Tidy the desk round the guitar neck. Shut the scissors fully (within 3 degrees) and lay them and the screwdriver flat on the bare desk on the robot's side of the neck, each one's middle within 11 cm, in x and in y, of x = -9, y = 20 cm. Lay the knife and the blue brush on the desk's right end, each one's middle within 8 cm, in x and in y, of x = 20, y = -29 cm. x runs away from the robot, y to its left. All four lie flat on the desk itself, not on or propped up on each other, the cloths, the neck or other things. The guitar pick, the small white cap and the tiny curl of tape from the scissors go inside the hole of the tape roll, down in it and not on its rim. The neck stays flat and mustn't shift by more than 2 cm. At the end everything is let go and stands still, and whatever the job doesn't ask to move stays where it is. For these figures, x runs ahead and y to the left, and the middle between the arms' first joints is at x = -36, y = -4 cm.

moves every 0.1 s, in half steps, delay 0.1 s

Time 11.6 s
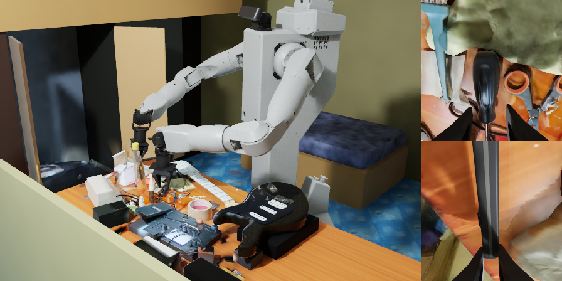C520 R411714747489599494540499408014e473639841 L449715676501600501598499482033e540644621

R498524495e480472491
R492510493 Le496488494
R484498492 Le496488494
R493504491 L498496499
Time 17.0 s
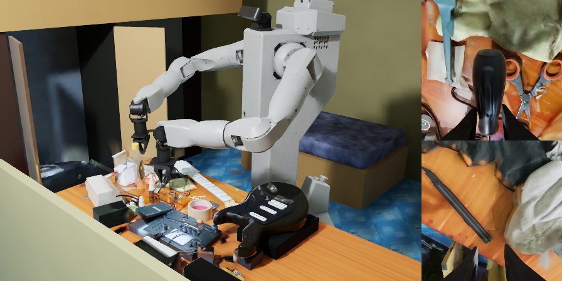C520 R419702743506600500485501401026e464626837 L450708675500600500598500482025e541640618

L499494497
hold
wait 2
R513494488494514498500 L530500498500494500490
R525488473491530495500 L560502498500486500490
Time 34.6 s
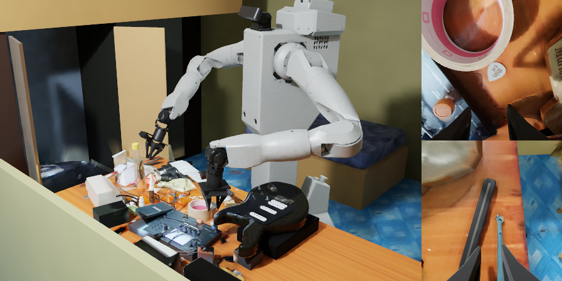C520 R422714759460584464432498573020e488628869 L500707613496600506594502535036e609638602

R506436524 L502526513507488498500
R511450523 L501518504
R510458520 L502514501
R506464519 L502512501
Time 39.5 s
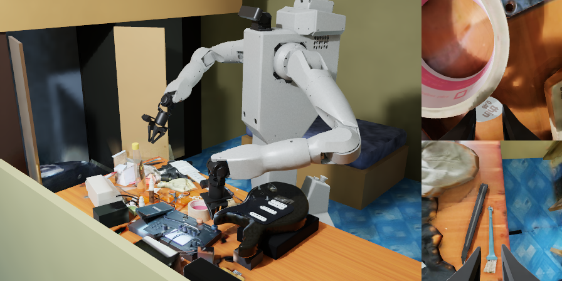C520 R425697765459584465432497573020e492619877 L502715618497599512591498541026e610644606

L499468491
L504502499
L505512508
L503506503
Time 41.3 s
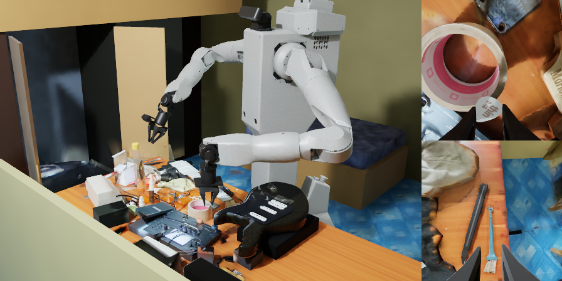C520 R425697765459584465432497573020e492619877 L495706623500600504599499512026e601644604

L457492531494536500500e449502499
L468508518496524501500
L473520505497510503500
L487526502
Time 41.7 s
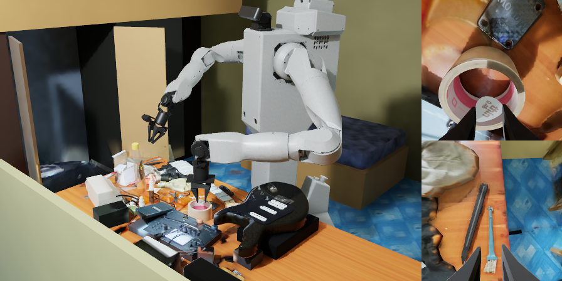C520 R425697765459584465432497573020e492619877 L488707629500600500600500491026e594645605

L501532503
L501526504e496498499
L499524502e497494497
L503520499
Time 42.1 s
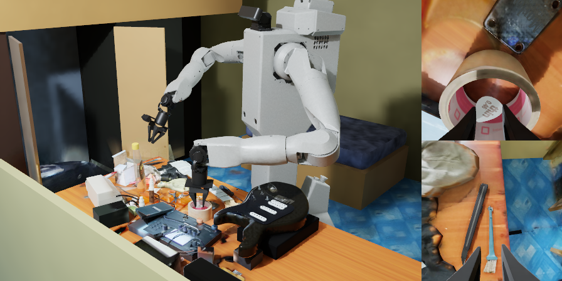C520 R425697765459584465432497573020e492619877 L488713630501600501600499490026e593647606

L494508494
L492508493
L497508497
L499510497
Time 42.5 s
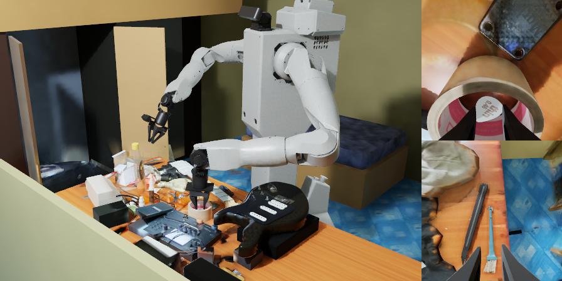C520 R425697765459584465432497573020e492619877 L488716629501600501600499491026e592647606

L500512500
L498508499500500500514e497494497
L499504502500500500508e498494495
hold
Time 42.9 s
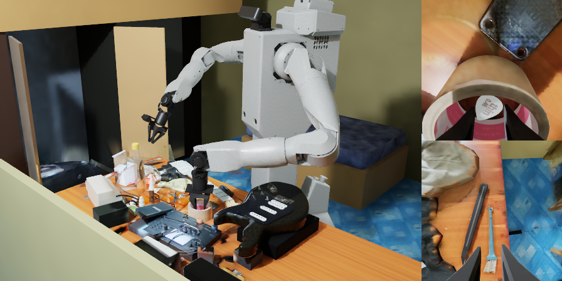C520 R425697765459584465432497573020e492619877 L488718630501600500600499490032e592647606

L495494496
L495496496
L497498497
hold
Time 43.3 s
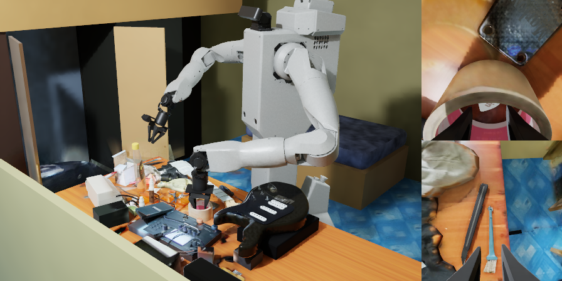C520 R425697765459584465432497573020e492619877 L488718630501600501600499490034e592647606

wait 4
L500470500
L500442500
L469418510502508501500
L438412524503518503500
L421432535505520504500
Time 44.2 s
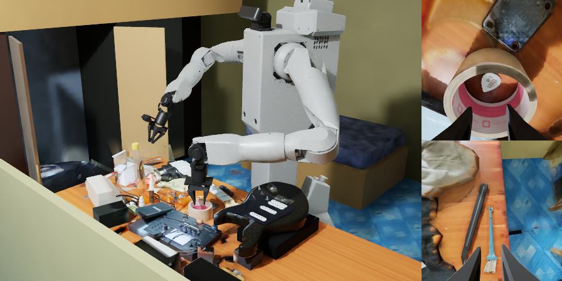C520 R425697765459584465432497573020e492619877 L486707629503600500599498488034e589644604

L420456546507520505500e425500509
L430472541506518502500e427496508
L452480527504514501500
L444470520503512503500
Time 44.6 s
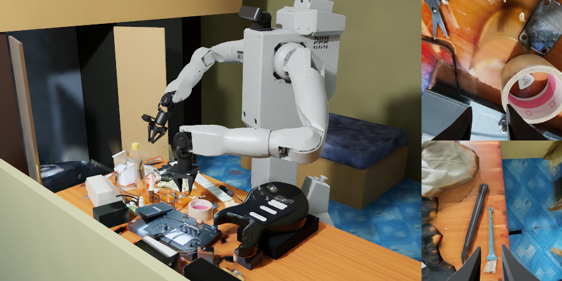C520 R425697765459584465432497573020e492619877 L473700637501600504597500475034e576645606

L437470526504516501500
L430474536506518500500e426486512
L447480534506514502500e442476502
L445480529504514501500
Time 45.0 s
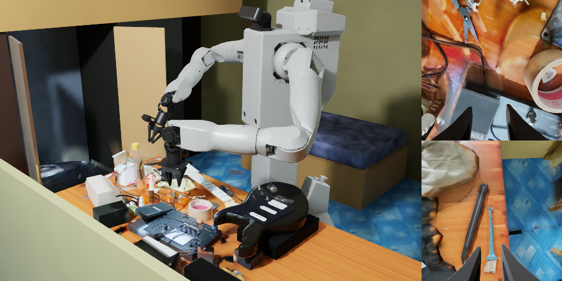C520 R425697765459584465432497573020e492619877 L463696642501600507594501466034e566644608

L434476523503516503500
L425478526504516501500
L447486536504514501500e442480513
L448494539504514501500e443474511
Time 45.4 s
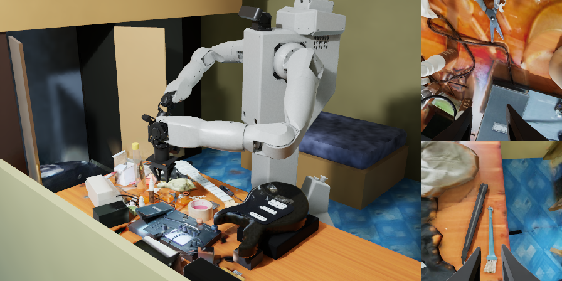C520 R425697765459584465432497573020e492619877 L451692646501600509590503457034e555642611

L440494531504516501500
L424488522503516503500
L443492528504512501500
L448498539504514501500e443480524
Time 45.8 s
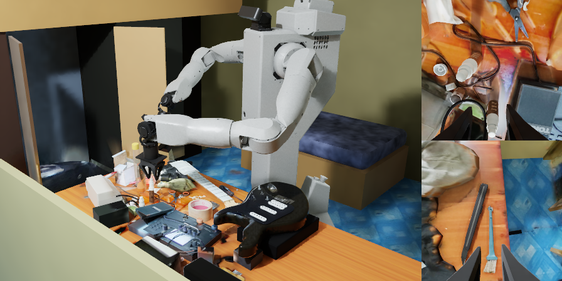C520 R425697765459584465432497573020e492619877 L440692650501599511586505449034e544639615

L442504537504518499500e437474528
L427500531504518501500
L440486525503512503500
L448506532504512501500
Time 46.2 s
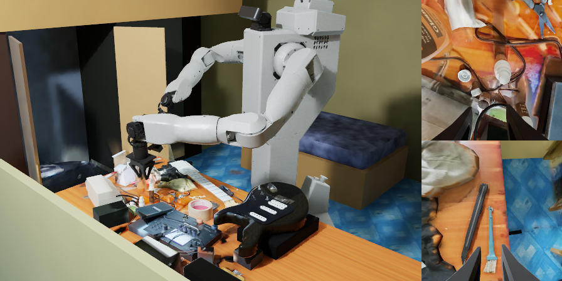C520 R425697765459584465432497573020e492619877 L430693656503599514580506440034e533636621

L448530532504514499500e446490542
L453538525503512499500e449490541
L475546521500508500500
L485540512
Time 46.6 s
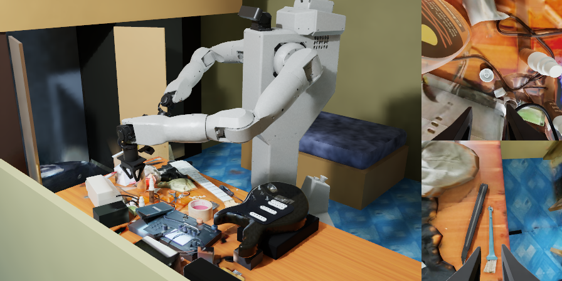C520 R425697765459584465432497573020e492619877 L421698660504599515575507434034e525635628

L501552504
L506542500
L510540502
L506532502
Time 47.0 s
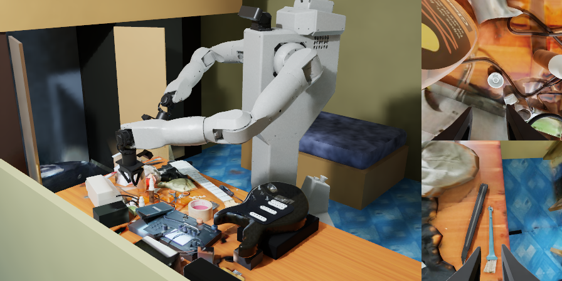C520 R425697765459584465432497573020e492619877 L419704661503599516574509434034e523637631

L501528503
L502524505
L502522507
L504524506
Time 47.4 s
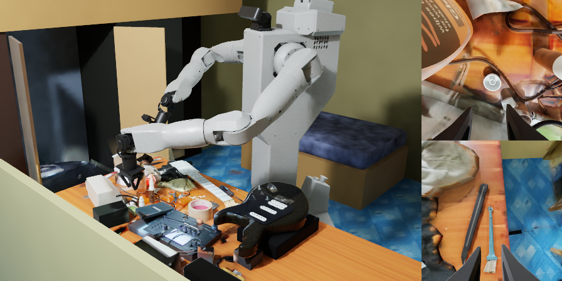C520 R425697765459584465432497573020e492619877 L419708661502599516575509434034e523638632

L505524504
L504518506
L504514506
L502514505
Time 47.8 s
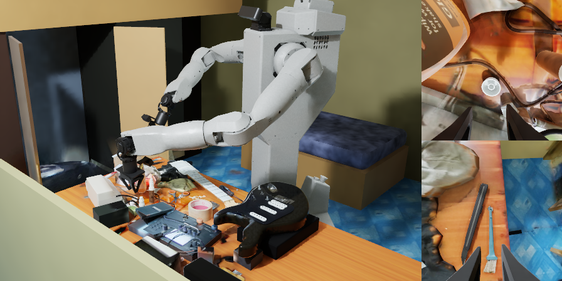C520 R425697765459584465432497573020e492619877 L419711661502599516575509434034e523639632

L502510505
L505508504
L505508504
L505506504
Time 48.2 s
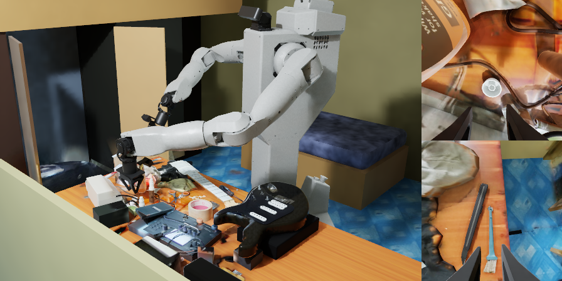C520 R425697765459584465432497573020e492619877 L419712661502599516575509434034e523640633

L505506504
L505506504
L503506503
L503506503
L503506503
L503504503
L503504503
L503504503
L501502503
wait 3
L499518504499502497500
L498536506498504495500
L500542506498504495500
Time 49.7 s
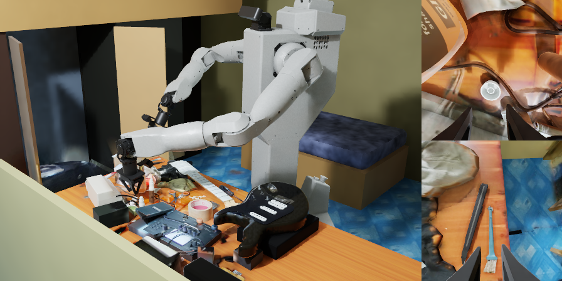C520 R425697765459584465432497573020e492619877 L419714661504599515574507433034e522640634

L501538509
L501526504
L499518497
L499512496
